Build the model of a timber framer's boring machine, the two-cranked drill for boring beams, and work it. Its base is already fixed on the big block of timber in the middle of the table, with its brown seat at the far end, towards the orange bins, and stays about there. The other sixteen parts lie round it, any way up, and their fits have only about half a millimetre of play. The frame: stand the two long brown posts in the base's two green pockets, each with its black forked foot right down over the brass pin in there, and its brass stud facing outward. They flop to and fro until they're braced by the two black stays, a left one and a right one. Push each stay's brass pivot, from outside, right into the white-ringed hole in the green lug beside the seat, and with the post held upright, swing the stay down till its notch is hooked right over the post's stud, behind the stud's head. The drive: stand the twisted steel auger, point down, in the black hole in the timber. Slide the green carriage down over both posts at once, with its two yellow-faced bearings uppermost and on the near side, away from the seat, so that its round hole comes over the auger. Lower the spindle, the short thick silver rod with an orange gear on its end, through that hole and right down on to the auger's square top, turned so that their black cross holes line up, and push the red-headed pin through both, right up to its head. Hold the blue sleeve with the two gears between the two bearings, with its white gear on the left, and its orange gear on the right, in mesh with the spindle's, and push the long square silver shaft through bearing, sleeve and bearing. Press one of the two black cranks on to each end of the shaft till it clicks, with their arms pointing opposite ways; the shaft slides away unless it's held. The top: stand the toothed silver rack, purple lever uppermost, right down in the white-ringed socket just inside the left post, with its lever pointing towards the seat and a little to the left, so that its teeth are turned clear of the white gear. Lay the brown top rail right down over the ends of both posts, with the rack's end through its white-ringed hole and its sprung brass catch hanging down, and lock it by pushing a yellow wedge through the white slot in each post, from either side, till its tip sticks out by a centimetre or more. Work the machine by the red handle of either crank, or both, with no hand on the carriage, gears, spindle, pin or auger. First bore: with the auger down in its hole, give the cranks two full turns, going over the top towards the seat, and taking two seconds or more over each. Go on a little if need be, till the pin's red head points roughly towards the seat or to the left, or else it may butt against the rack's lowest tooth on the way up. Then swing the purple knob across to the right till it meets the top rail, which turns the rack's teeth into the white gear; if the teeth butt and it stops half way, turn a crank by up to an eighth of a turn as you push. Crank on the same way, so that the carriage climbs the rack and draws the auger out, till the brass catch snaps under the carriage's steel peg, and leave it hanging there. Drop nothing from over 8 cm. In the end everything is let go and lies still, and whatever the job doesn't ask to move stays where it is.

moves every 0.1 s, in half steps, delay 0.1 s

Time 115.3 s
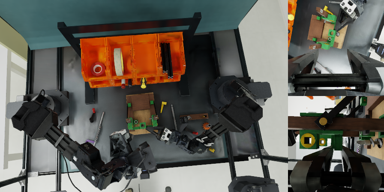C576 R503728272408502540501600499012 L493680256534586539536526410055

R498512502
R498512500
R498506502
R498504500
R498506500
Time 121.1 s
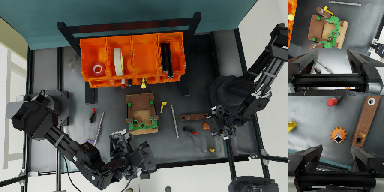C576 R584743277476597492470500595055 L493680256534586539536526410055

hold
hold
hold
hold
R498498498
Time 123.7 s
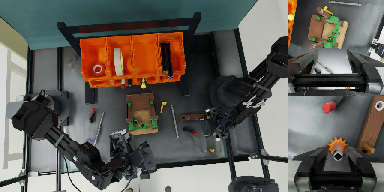C576 R580755276475597493471500596031 L493680256534586539536526410055

R500500500500498500469
R500500502500498498469
R500500502500498500483
R500500500500500500485
R500498500500502500485
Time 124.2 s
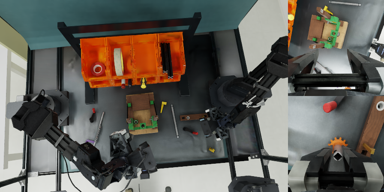C576 R581755276476597492470500595015 L493680256534586539536526410055

R500498500500502500485
hold
hold
hold
hold
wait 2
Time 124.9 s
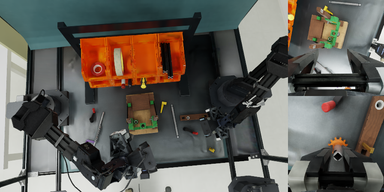C576 R581755277476597493471500596015 L493680256534586539536526410055

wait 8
R498474494 L494494506510510501500
R497448488496498502490 L487486511520518501500
R489444483480514501490 L483488513532528504500
R485452485466532498490 L481488509540536507500
R473460480452546497490 L482494505547544511500
R465466478444552498490 L480494505553548516500
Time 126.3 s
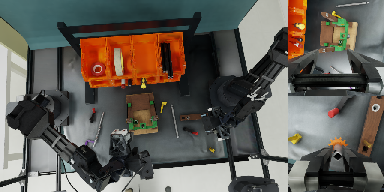C576 R579745274475595482482513597015 L492681259537579549518546413055

R459466481440554502490 L480492505557548516500
R453464483440556504490 L482490507559548516500
R441454484440556504490 L482486501559548516500
R433448483442556504490 L482482499559548516500
R419438480444558502490 L484482493559546516500
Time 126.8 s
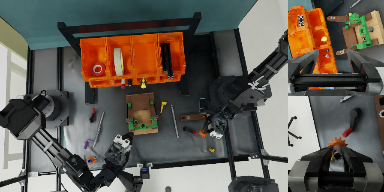C576 R569736269460579454520556580015 L490681260547560564479579442055

R412432474444558500490 L485484491559544518500
R400424465442558496490 L487486489561542518500
R388418460442556494490 L489486485561542518500
R380416462440554494490 L489488483561542518500
R376416466438554494490 L489492479563540518500
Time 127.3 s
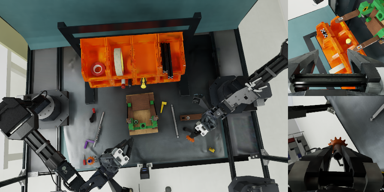C576 R550721262440559446550580533015 L488681258562538569452588494055

R372414473436550494490 L490498475565540520500
R371414479434546496490 L490500471565538520500
R370414489436542500490 L488500471563536518500
R370414493436540502490 L488502471563534518500
R372416501434538502490 L505512482551526515500
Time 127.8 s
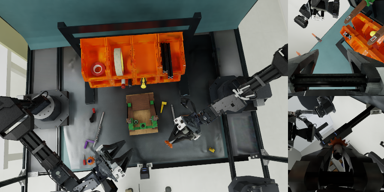C576 R524704257424537447558575469015 L487683252576519562444567549055

R375418510432534501490 L524522498539520513500
R391426517440530502490 L522516503524512506500
R405436518450524505490 L514514507512504503500
R439454514470514506490 L504510502506500502500
R467470508485508507490 L500510500506500502500
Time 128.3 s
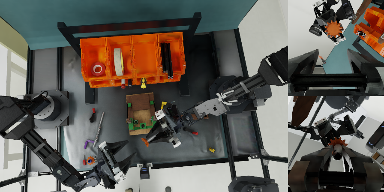C576 R503691259413516453548549428015 L490684251582512556447552567055

R485482507496504506490 L500510500
R490484505 L500508500
R490484503 L498508500
R492482503 L500506500
R494488504
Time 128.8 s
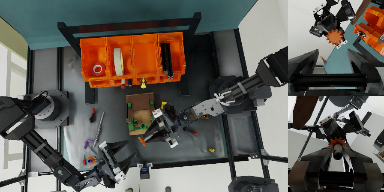C576 R500689259412513454546547425015 L490685251582512556446550568055

R494494504
R496496504
R498498504
hold
hold
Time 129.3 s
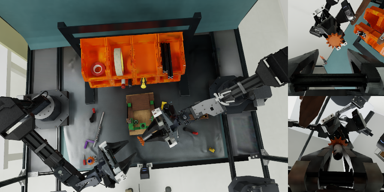C576 R500688260412512455545547424015 L490686251582511556446550568055

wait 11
L513504511
L529506522502500498500
L540504529502500496500
L542498531500500496500
L535496522
L527496514
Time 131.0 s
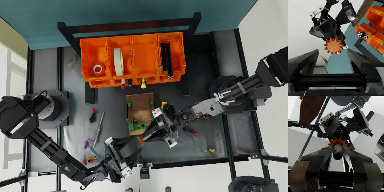C576 R500688260412512455545547424015 L496687256582510556447549570055

L522496507
L516492505
L508496505
L504500504500500500500
hold
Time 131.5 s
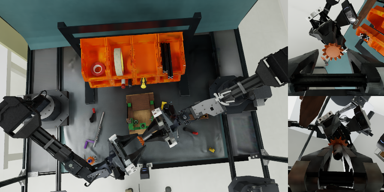C576 R500688260412512455545547424015 L499687258583510556447549570055

hold
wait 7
L500500502498498498460
L500500500500500500460
L500500500500500500460
L500498500498500498461
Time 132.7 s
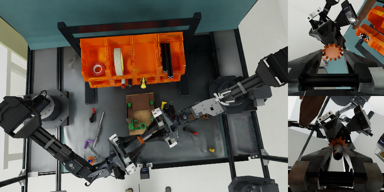C576 R500688260412512455545548424015 L499688258582510556447548570039

L500498500498500498461
L500498500500500500461
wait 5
R500502500500500500514
R500502500500500500512
R500498500500500500509
hold
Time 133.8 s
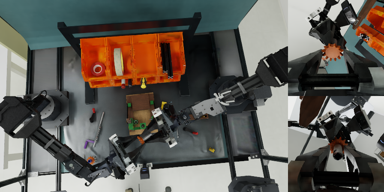C576 R500688260412512455545548424025 L499688258582510556447548570039

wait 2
R529496512 L498500498
R557496524502498500500 L498500494
R590504510514486501500 L506492506499492510490
R607516487526474502500 L513482519499484520490
R618532468544462505530 L518482525498482536490
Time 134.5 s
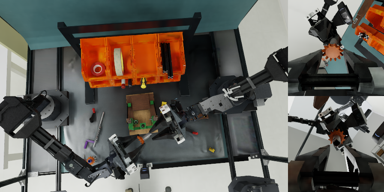C576 R509686262413512452547552428025 L499687258581512558443545569039

R621546458556454508530 L520488531497480550490
R614556472565456510517 L519490519492490562490
R607560483569458517500 L517490509485498569490
R588568502573466519500 L517486491481514567490
R573576517575472519500 L516484477478526565490
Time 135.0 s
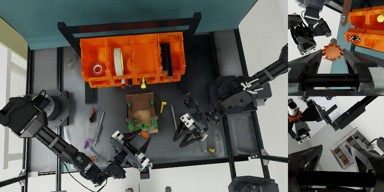C576 R533692256428528436555579473054 L503683263563546563425515564039

R540596531581482514500 L513474463474542556490
R514610537584490508500 L511468453475552550490
R483616543584502502500 L511474455473560542490
R467618546586508498500 L509486460475562540490
R459604547586510502500 L506544498475546546490
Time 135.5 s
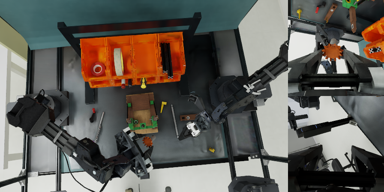C576 R538711262430556455549583527054 L504678256552579532450498587039

R459594549584510504500 L502600534476530555490
R458578551584508510500 L496632560476510557490
R459566549583506514500 L485640569478500555490
R459546543583504520500 L473634566477496551490
R460534535581502523500 L466628560475494548490
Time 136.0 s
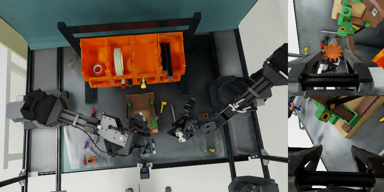C576 R529729273425566499548556567054 L503698266521597511465497594039

R460518521580498531500 L469618540479494537490
R463506512578494535500 L478608523484496523490
R468496492574490539500 L488568501489500511490
R473490480567488541500 L493536491494502506490
R484488471557484540500 L495514492
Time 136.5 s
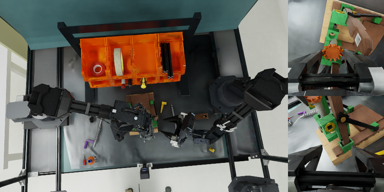C576 R520731275412538528538521590055 L499718275501600501461500592039

R492486465550484537500 L497510492
R498490476530490524500 L497508492
R501496490515494513500 L497508492
R502498500508498507500 L496508494
R504500504506500504500 L498504496
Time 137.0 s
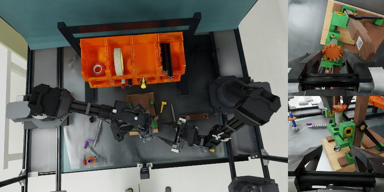C576 R518730270405514527528504596055 L498719274501600500462501592039

R504500506
R504500504
R504502502
R504502502
R504502502
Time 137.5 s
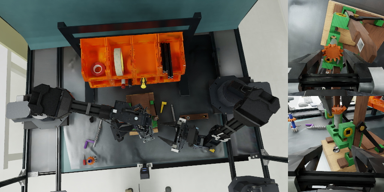C576 R518729270405512528528502596055 L498719274500600499462501592039

hold
R504502502
hold
hold
hold
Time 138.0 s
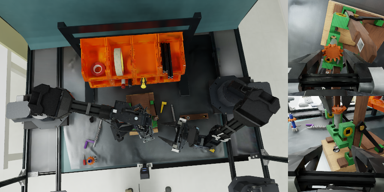C576 R518729270405512528528502596055 L498719274500600499462501592039

hold
L498504498498510502490
L498508498496518504490
L500506500496514502490
L500502502
hold
L502498504
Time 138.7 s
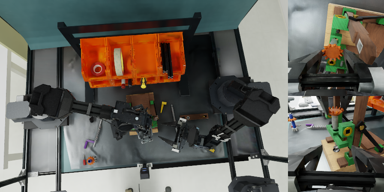C576 R518729270405512528528502596055 L498720273499600497470502595039

L502498504
L502498504
L502498504
L502500504
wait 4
L500500502500498498490
L500500504500496496490
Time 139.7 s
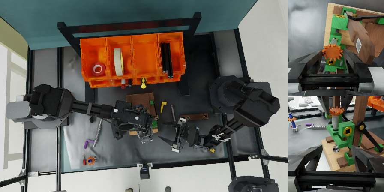C576 R518730270405512528528502596055 L498721273499600497470503595039

L498500504502496496490
L500492504
L500488500
L498486498
L498486498
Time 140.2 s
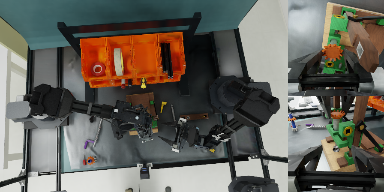C576 R518730270405512528528502596055 L498723274499600497468502595039

L498488500
L500490498
L500496498
hold
L500498496
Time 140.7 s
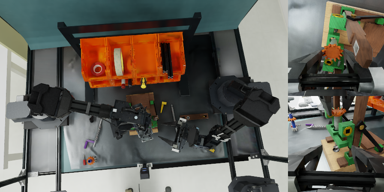C576 R518730270405512528528502596055 L498721274500600498468502595039

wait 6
L500500498498498500490
L500504498
L502504498
L500506500
L500508502
L498508502
L498510500
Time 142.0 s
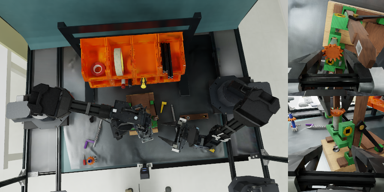C576 R518730270405512528528502596055 L498721274501600497467503594039

L498510502
L498508502
L498508502
L498508502
L498506500
L498506502
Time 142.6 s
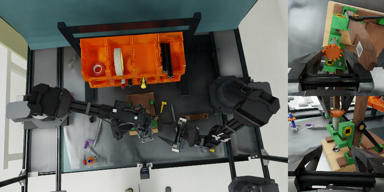C576 R518730270405512528528502596055 L498722274501600497467503594039

L498506502
hold
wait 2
L500506502
L502510500
L502514502
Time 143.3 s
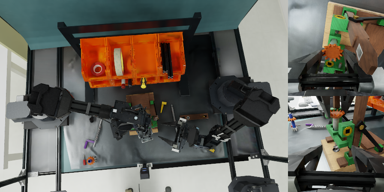C576 R518730270405512528528502596055 L498722274501600497467503594039

L502518502
L502522502
L502524500
L500526502
L500528500
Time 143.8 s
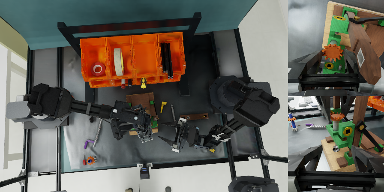C576 R518730270405512528528502596055 L498724274502600497467503594039

L500528500
L500530500
L500530500
L500532500
L500532500
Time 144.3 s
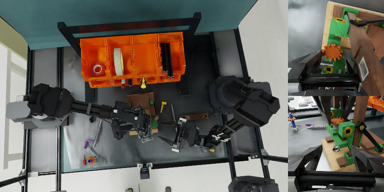C576 R518730270405512528528502596055 L498727274502600497467504594039

L498532500
L498528500
L500522500
L500520500
L500516500
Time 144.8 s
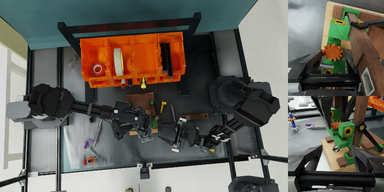C576 R518730270405512528528502596055 L498729274502600497467504594039

L498516500
L500516500
L500512500
L500506500
L500504500
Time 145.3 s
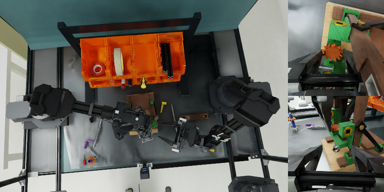C576 R518730270405512528528502596055 L498731274501600497467503594039

L500504500
L500504500
L500500500
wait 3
L500500500500500500514
L500502500500500500508
L500500500500500500506
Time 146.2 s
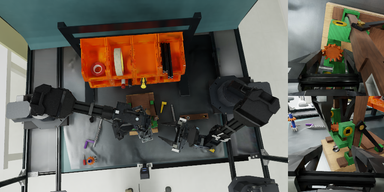C576 R518730270405512528528502596055 L498732274501600497467503594043

L502494500
L500496500
L502494500
R494502494500508500500 L504462498498500496500
R489506487500514502500 L508430499498500494500
R486514477500522504500 L519400491488502477500
R484518471500526504500 L527378482478502462500
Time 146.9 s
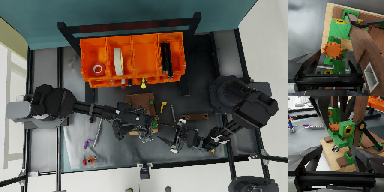C576 R518731270406512533534502594055 L498728273501600496467504594047

R488524465500532502500 L535360456465498450508
R492532465498534500500 L536352436458494443508
R498534466498532500500 L526356414450488446506
R502534468498530498500 L517358399443484450500
R503520480498518498500 L504374382434478463500
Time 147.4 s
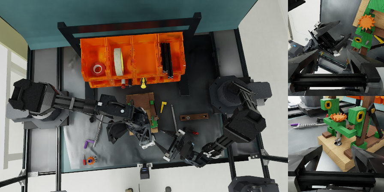C576 R516737263417512554554502584055 L506701262536589471471541587054

R501508488498508500500 L495386371430476475500
R498500494 L487404369424474491500
R498498494 L481416370422472501500
R496496494 L476430378421472511500
R498498494 L472438386423472517500
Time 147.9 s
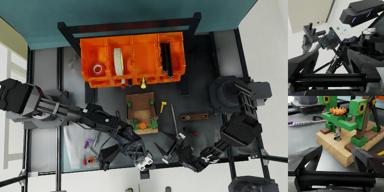C576 R516739262420512558559502581055 L506681235554560441462580546055

R498496496 L467444396424472525500
L465450401426472529500
L464454411428474533500
L463456421427474535500
L463462431429474539500
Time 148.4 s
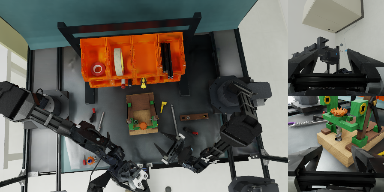C576 R516739261420512558559502581055 L500673212559536427439579490055

L464466439433474542500
L463474449435472546500
L461478453437472546500
L461490461439472548500
L458496467441472548500
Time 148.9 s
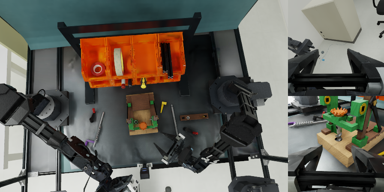C576 R516739261420512558559502581055 L493670200565521427426537444055

L458504473442472550500
L457510477444470552500
L467524486446466552500
L472530492450464553500
L482544501457460549500
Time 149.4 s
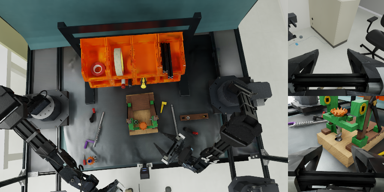C576 R516739261420512558559502581055 L486675194574520436440478423055

L490558505461456549500
L499578514467450550500
L507598517470446552500
L505608522477442551500
L500604524479440549500
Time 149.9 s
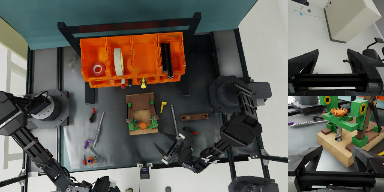C576 R516739261420512558559502581055 L485690197584536459488438422055

L486604525481440545500
L476608526485438545500
L460610529489436543500
L448610531493436544500
L430608531499434542500
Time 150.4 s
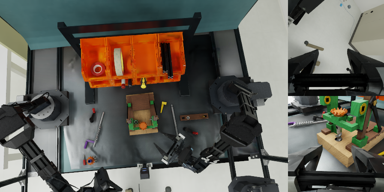C576 R516739261420512558559502581055 L480715205577563493548435441055

L419606535503434540500
L401600535507434541500
L391594537511434541500
L379580536519434539500
L369574535526434538500
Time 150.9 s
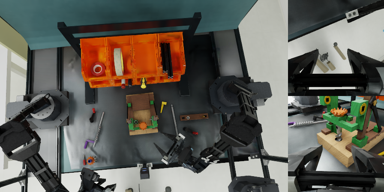C576 R516739261420512558559502581055 L460738213547583530588458479055

L363558533530438536500
L360544531534442534500
L374526528534452530500
L388514524534458526500
L433504514523476516500
